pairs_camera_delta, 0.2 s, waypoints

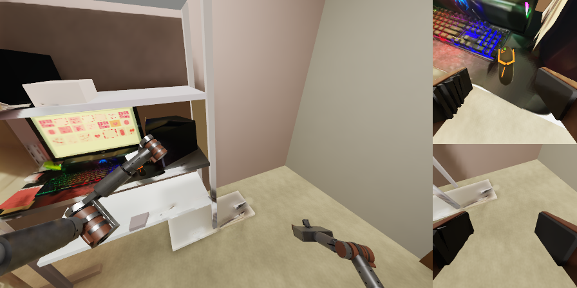R 469 466 819, 0 26 97, 100 0 0, 72. L -418 105 809, -49 42 76, 68 -36 64, 72. Base. Camera 565, -2 -88 -47

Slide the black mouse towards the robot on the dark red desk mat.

R: position x=+0 y=-1 z=+0 rotation rx=+0.1 ry=+0.0 rz=+0.0 | L: position x=-5 y=+1 z=+8 rotation rx=+0.1 ry=+0.6 rz=-0.2 grip=-5 | base forward=+0 left=+0 turn_left=+0.0
